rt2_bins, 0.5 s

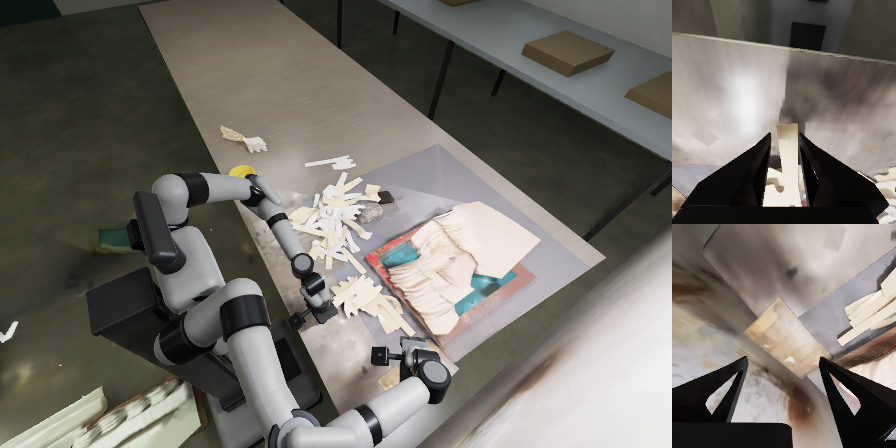R 382 -412 138, -1 0 -100, 63 78 0, 89. L 277 -123 36, 4 1 -100, -8 100 1, 33. Camera 108 -475 1046, 32 52 -80, 86 -52 1

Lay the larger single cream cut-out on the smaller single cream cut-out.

0 128 128 128 128 128 128 2 128 128 128 128 128 127 113
